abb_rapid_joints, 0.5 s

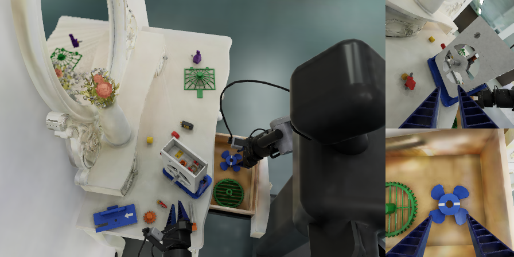R joints 34 -21 25 -118 12 45 -61, 170 -229 -81, 51 -3 -86, -3 -100 2, 61. L joints -50 50 -88 -63 20 -55 10, 377 52 91, 23 -96 -14, -64 -26 73, 31. Camera 280 334 1124, 7 -49 -87, -99 -14 0
T_ROB_R: MoveAbsJ [33.7,-20.5,24.6,-118.3,12.2,45.5,-60.9], vmax, fine, tool0;
T_ROB_R: g_MoveTo 61.0;
T_ROB_L: MoveAbsJ [-49.6,50.3,-87.7,-63.3,20.0,-54.7,9.7], vmax, fine, tool0;
T_ROB_L: g_MoveTo 31.4;

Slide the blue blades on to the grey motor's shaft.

T_ROB_R: MoveAbsJ [29.1,-19.9,24.1,-110.7,11.1,41.6,-60.4], vmax, fine, tool0;
T_ROB_R: g_MoveTo 60.8;
T_ROB_L: g_MoveTo 31.8;
